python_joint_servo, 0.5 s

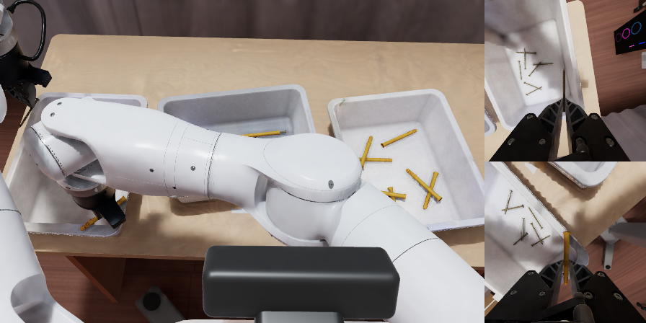R joints -20 -118 4 -50 164 -35 -80, 318 284 111, 2 11 -99, -74 -67 -9, 7. L joints -19 -62 87 -39 76 -49 57, 522 437 165, -1 -1 -100, 26 97 -1, 3. Camera -10 32 835, 51 1 -86, 1 -100 0
right.servo_j([-0.345, -2.061, 0.065, -0.876, 2.859, -0.614, -1.404])
right.gripper.move(0.007)
left.servo_j([-0.327, -1.087, 1.525, -0.678, 1.319, -0.851, 0.996])
left.gripper.move(0.003)

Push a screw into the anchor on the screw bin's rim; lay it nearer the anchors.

right.servo_j([-0.275, -2.049, 0.100, -0.921, 2.870, -0.640, -1.463])
right.gripper.move(0.000)
left.gripper.move(0.000)
